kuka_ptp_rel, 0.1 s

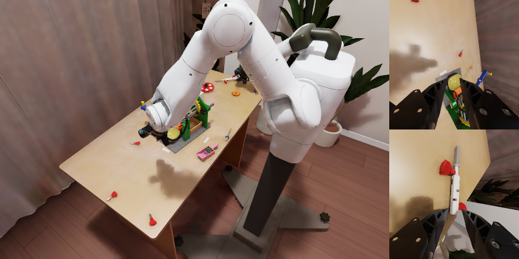R joints -14 -22 -33 -66 44 15 -2, 496 -579 28, 61 -31 -73, 54 -51 67, 31. L joints -52 -79 113 -112 132 27 -16, 449 295 206, 50 -24 -83, 78 -29 55, 29. Camera -54 745 856, 41 -59 -69, -82 -57 0

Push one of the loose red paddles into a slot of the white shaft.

R: PTP_REL {A1 -0.50, A2 -0.64, A3 0.02, A4 1.09, A5 0.36, A6 -0.54, A7 0.07}
R: GRIP(29.9)
L: GRIP(28.9)
